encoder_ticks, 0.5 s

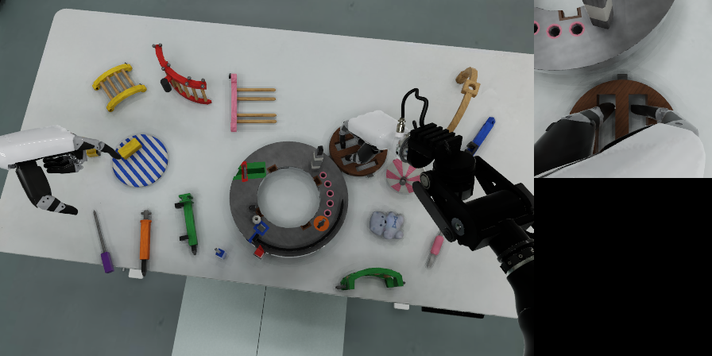R joints 59 -20 19 53 -101 22 8, 496 -129 -27, -22 46 -86, 91 42 -1, 17, tips -25 137 200, -32 173 214, -39 127 163, -60 130 156, -82 134 150. L joints -59 78 -9 -81 73 -28 -44, 327 289 182, -44 -69 -57, 87 -48 -8, 91, tips 26 92 187, 23 213 189, 37 127 148, 58 132 142, 80 136 135. Camera 184 -1 773, 29 4 -96, 9 -100 -1
2723,1815,2263,2650,901,2293,2140,17,-25,137,200,-32,173,214,-39,127,163,-60,130,156,-82,134,150,1375,2936,1944,1131,2877,1731,1542,91,26,92,187,23,213,189,37,127,148,58,132,142,80,136,135

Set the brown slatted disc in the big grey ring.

2721,1823,2259,2638,898,2289,2145,10,-25,138,199,-32,171,214,-39,127,163,-60,130,156,-82,134,150,1375,2936,1944,1131,2877,1731,1542,91,26,92,187,23,213,189,37,127,148,58,132,142,80,136,135
